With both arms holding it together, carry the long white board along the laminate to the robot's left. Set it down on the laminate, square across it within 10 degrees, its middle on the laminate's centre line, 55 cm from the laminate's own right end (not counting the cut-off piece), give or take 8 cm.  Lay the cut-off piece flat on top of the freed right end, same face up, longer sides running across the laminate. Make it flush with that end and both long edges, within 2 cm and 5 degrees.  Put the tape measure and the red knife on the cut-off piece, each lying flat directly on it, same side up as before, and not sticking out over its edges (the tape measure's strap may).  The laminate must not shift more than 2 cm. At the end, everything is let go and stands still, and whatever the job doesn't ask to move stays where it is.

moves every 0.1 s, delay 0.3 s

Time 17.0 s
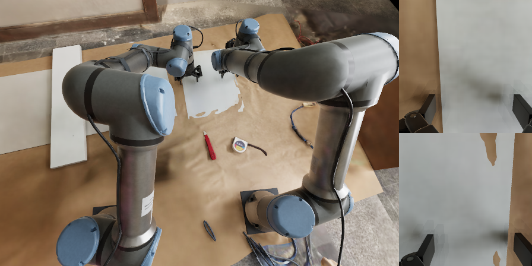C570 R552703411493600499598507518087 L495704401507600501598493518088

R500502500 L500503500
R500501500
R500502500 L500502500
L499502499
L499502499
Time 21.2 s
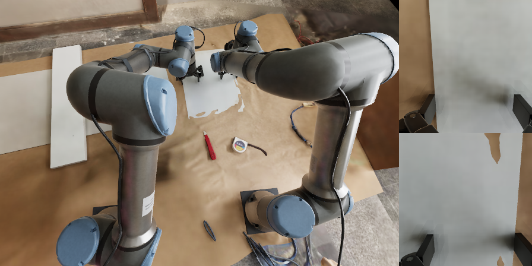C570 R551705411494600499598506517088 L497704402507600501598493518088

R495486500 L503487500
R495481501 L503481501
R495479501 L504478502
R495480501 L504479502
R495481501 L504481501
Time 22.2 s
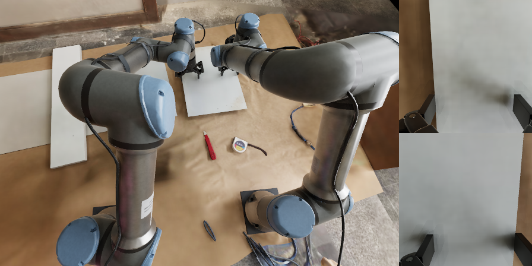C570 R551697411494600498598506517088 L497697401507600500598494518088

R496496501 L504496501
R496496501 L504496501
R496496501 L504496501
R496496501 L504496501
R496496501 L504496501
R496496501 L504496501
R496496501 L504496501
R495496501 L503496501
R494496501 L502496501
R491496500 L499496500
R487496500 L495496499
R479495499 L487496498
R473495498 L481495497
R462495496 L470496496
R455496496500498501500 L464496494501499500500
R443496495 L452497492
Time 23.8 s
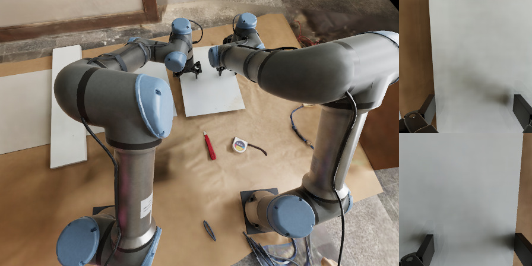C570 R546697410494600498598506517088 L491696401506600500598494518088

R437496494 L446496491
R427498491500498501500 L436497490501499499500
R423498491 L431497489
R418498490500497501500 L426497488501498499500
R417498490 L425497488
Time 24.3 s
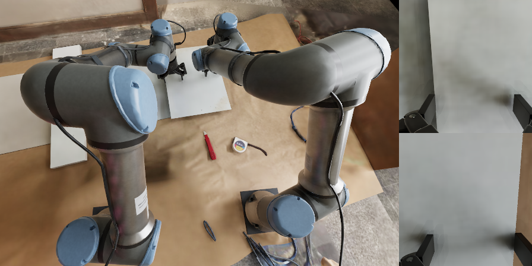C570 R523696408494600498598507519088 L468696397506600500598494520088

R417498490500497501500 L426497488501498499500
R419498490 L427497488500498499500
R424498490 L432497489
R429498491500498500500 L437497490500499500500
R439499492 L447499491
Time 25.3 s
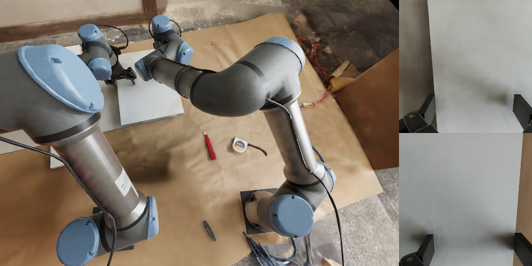C570 R462697400494600498597506524087 L408696387506600501597494525088

R488509498 L496514499
R491508499 L499512499
R494504499 L502508500
R495502499 L502505500
R495499499 L502502500
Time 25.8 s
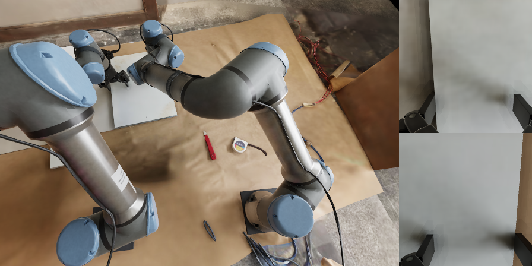C570 R456702400494600498597506525087 L402701386506600501596494526088

R495498499 L502500500
R496498498 L503500500
R496498499 L503500500
R496498499 L503500500
R495497499 L503500500
R496497499 L503500501
R496497499 L503500501
R497497499 L501500500
R499497500 L499500500
R503493501 L495496499
R507489503 L492492497
R515478498501503500500 L497481493500500500465
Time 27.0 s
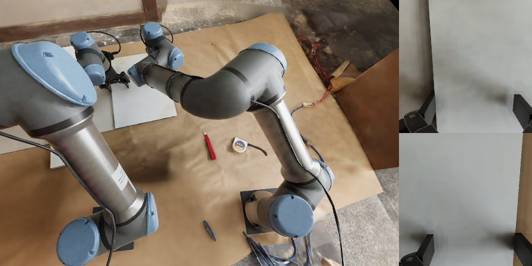C570 R455703399494600498597507525087 L402702386507600501596493526088

R519470493500507500500 L504472490500500500465
R533473476500518500500 L529475477500500501466
R543482465500526500500 L548484468500500501483
R551491454500532500500 L563491461
R550490455500533500500 L562492462500499501500
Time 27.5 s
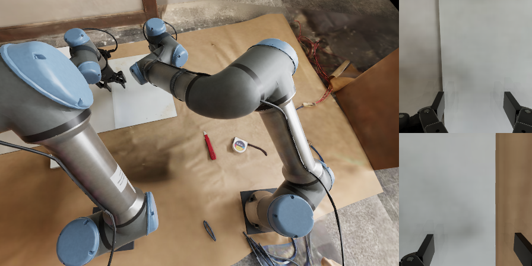C570 R462695397494600498598506517087 L403695382507600501596493526054

R550491454499533500500 L562492461
R550490454499533499500 L562492461
R551491454499533499500 L562492461500499501500
R551491454500533499500 L563492462
R551491454500533500500 L562492462
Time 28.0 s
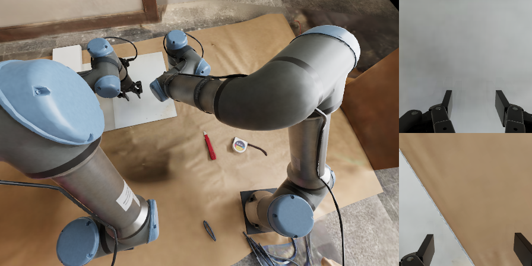C570 R486692375495600500594505466087 L431692364505600501596495526052

R550491454500533500500 L562491462501500501500
R550491454499533500500 L562492461500499502500
R550491454499533499500 L563492461
R550491455499533500500 L563493461
R551492454500533499500 L562493460
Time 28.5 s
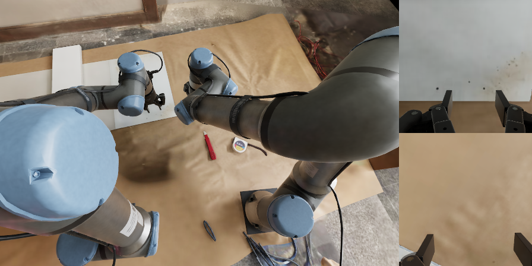C570 R509690353496600501564503423087 L460689346504600501596496528052

R551492454500533500500 L562493460500499501500
R550492454500533499500 L562492461
R550492454499533500500 L563492460
R550493454499533499500 L562492461500499501500
R548493457499531500500 L561492462
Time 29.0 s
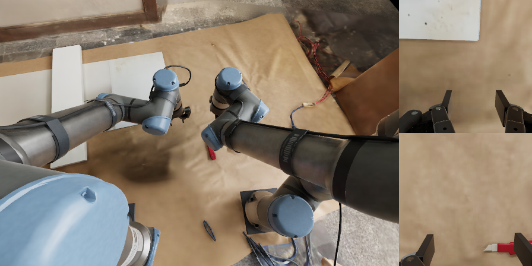C570 R532687332498600501517501402087 L488686328502600500596498529052

R545494458500530500500 L559492464
R537494467500524500500 L549495469500500501500
R529495473500519500500 L540496475
R517497485500511500500 L525498485
R510498491500507500500 L516498491
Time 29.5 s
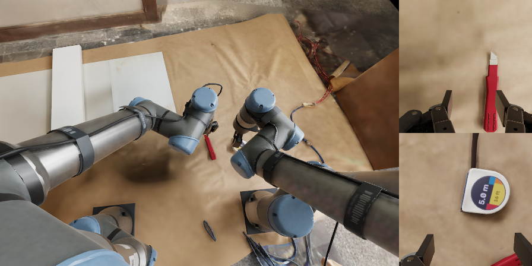C570 R553684312499600500470500405087 L515683311501600500595499530052

R503499498 L506499497
L503499499
hold
hold
R500504500 L500505500
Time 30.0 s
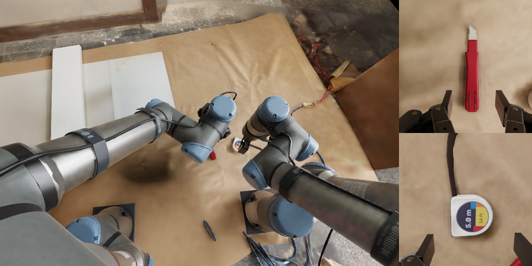C570 R558683308500600500459500409087 L522682307500600500595500530052

R501509499 L500510500
R502522497500501500500 L500522500
R503530497500502500500 L500531499
R503534497 L500535499
R502531498 L500532500
R501525499 L500525500
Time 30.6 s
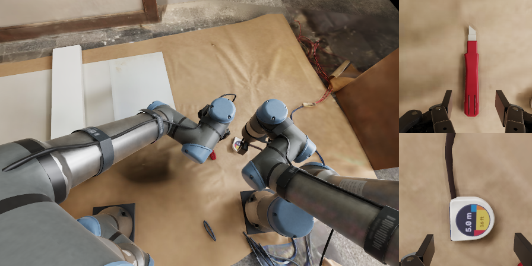C570 R559690308500600500458500409087 L522689307500600500595500530052

R500521499 L500521500
R500512500 L500513499
R500507499 L500508499
R500502500500501500460 L500502499500499500460
R500501500500500500460 L499501500500499500460
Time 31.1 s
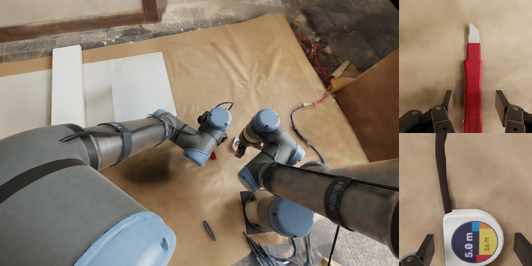C570 R559701307500600500458500409087 L522700307500600500595500530052

R500500500500500500460 L499500500500500500460
R500500500500500500460 L500500500500500500466
R500500500500500500460 L500500500500500500478
R500500500500500500460 L500500500500500500478
L500500500500500500478
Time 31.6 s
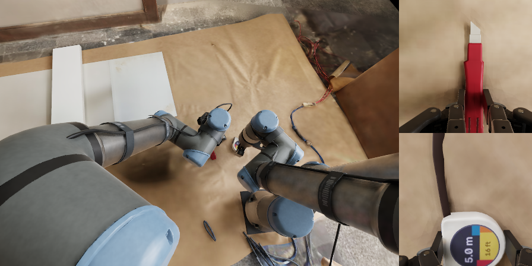C570 R559701307500600500458500409067 L522700307500600500595500530023

hold
hold
hold
hold
R500495500 L500496500
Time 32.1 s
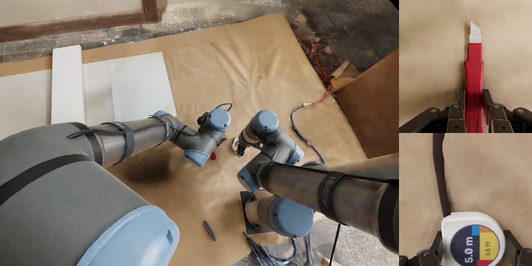C570 R559701307500600500457500409067 L522700307500600500595500531023

R500491500 L500491500
R499479501 L500479500
R499471501 L500469501
R499468502 L501467501
R499472501 L501471501
R499484501 L500483501
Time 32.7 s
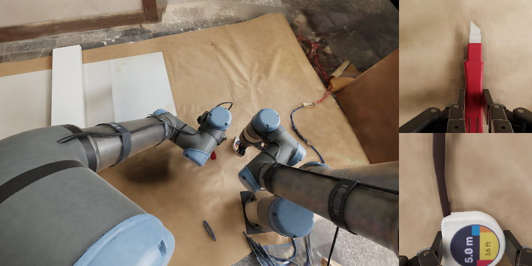C570 R559696307500600500458500409067 L522695307500600500595500531023

R499492501 L500492500
hold
hold
hold
hold
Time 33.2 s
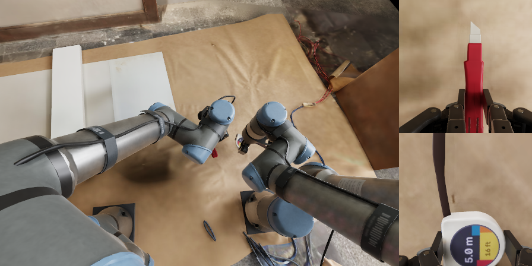C570 R559689307500600500458500409067 L522688307500600500595500531023

R493499504 L494499504
R488499508500501500490 L489499508
R473500518500503500490 L473499519
R462500526500505500490 L462500526
R448501535500506500490 L447500535
R443501539500507500490 L443500538
R439501541500507500490 L438500541
R439500541500507500490 L438500542
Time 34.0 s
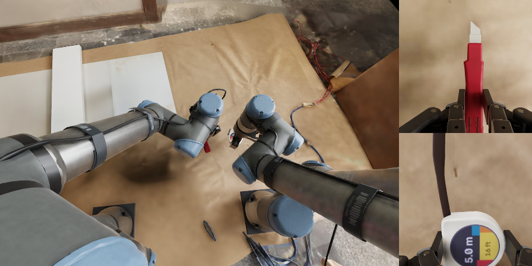C570 R546688316500600500453500412067 L510688315500600500595500531023

R439500541500507500490 L438500542
R439501541500507500490 L438499542
R439501541499507500490 L439500541
R439501541499507500490 L439501541
R439501541500507500490 L439501541
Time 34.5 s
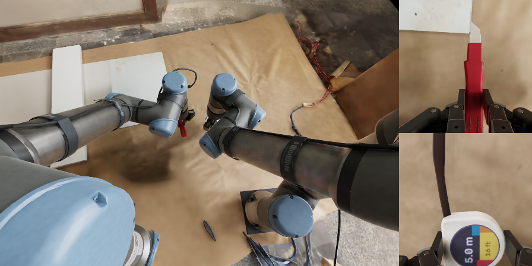C570 R519688335500600500444500417067 L482687334500600500595500531023

R439502540500507499490 L438501541
R439501541500507499490 L438501541
R438501541500507500490 L438501541
R439501541500507500490 L438501542
R439501541500507500490 L438501542
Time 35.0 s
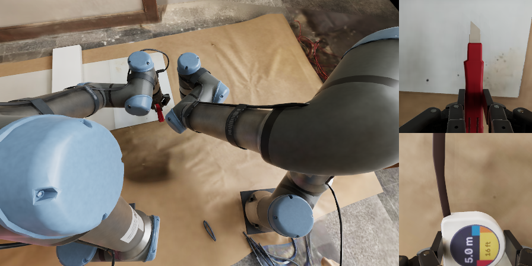C570 R491688354500600500435500424067 L454687353500600500595500531023

R440501541500507500490 L439501541
R440502539500507500490 L439502540
R448506534500506500490 L446504535
R455509529499505500490 L453507531
R470515520499504500490 L468513521
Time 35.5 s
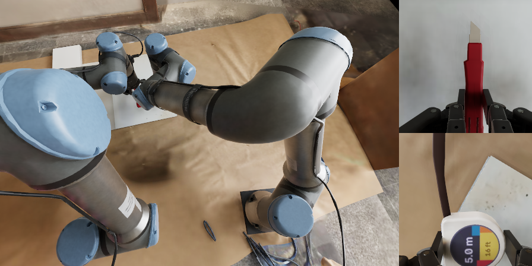C570 R463688373499600500427500432067 L426688372500600500595500531023

R478517514 L476517516
R491521505 L489521507
R495521502 L494521504
R499519499 L500518501
R500516499 L500516500
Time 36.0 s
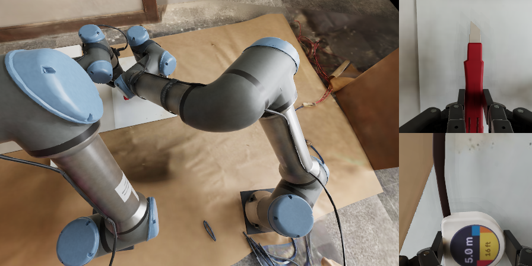C570 R450694383499600500423499436067 L411693382500600500595500531023

R500510499 L500510500
R500506499 L500507499
R500503499 L500503499
L500502499
R500502499
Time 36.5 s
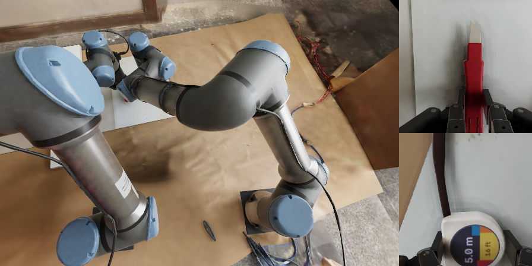C570 R449699383499600500423499436067 L411699382500600500595500531023

hold
hold
hold
R500500500500500499520 L500501500500500500530
R500500500500500500520 L500501500500500500530
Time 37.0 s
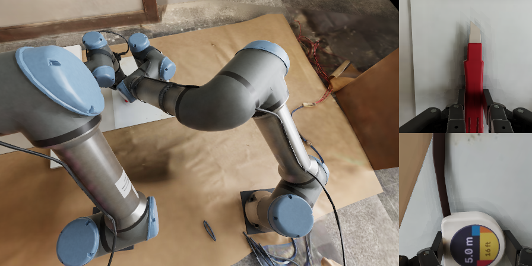C570 R449700383499600500423499436067 L411699382500600500595500531023

R500500500500500500520 L500500500500500500530
R500499500500500500513 L500500500500500500520
L500500500500500500507
R500498501
hold
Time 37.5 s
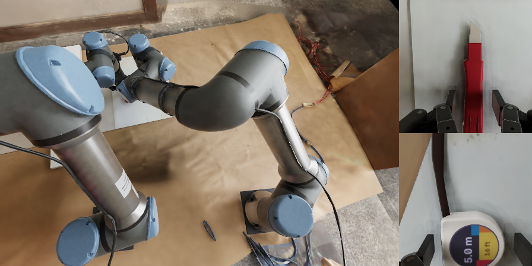C570 R449700382500600499423499436087 L411699382500600500595500531053

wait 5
R500495500 L500495500
R500490500 L500490500
R502474501 L498474500
R503461502 L496461501
R508447503 L491447500
R512443504 L488442499
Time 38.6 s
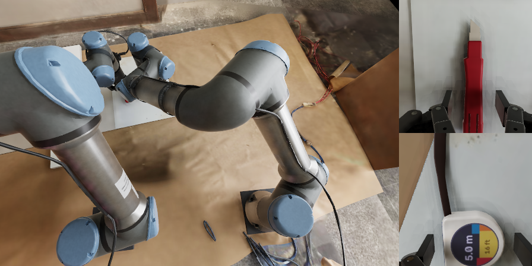C570 R450697382500600499423500436087 L411697381501600499595500531052

R517442505 L483441497
R519445506 L481444496
R518456506 L482456496
R515466505 L485465498
R508482503 L492481499
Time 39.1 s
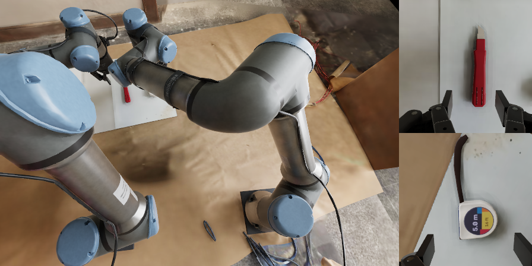C570 R455674384500600499423500436087 L405673380501600499595500531052

R503491501 L496490500
R500498501 L500497501
L500498501
L500498501
L500498501
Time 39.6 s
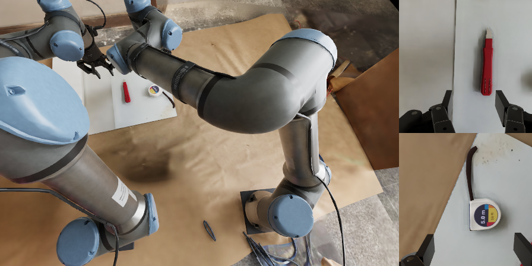C570 R459665385500600499423500436087 L402665379501600500595500531052

L500498501
L500498501
L500498501
hold
hold
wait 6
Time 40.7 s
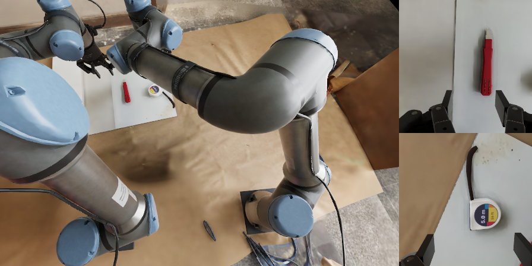C570 R459665385500600499423500436087 L402664379500600500595500531052

hold
hold
hold
hold
hold
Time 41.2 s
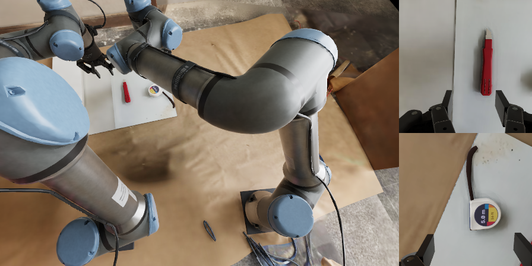C570 R459665385500600499423500436087 L402664379500600500595500531052

hold
hold
hold
hold
hold
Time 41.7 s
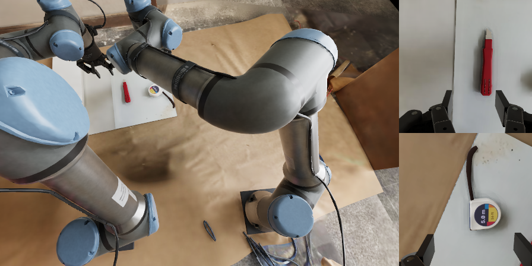C570 R459665385500600499423500436087 L402664379500600500595500531052

done
